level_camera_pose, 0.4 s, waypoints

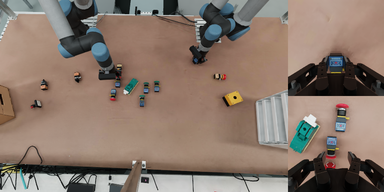R -217 840 408, -1 100 1, -100 -1 -5, 55. L 372 909 575, 0 100 0, -50 0 87, 33. Camera 937, -1 95 31, 100 2 0
R446710352499600501400499495055 L593727394500600500450500587033

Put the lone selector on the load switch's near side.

R402710361500600500401500488057 L594721394500600500450500587000
